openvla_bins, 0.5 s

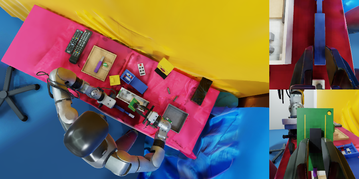R 11 88 985, -83 -56 -1, 55 -82 13, 15. L -114 90 1099, 59 46 66, -52 85 -12, 16. Camera 1131, 0 -14 -99

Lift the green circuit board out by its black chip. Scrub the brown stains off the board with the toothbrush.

128 128 128 128 128 128 0 128 129 135 128 128 128 0
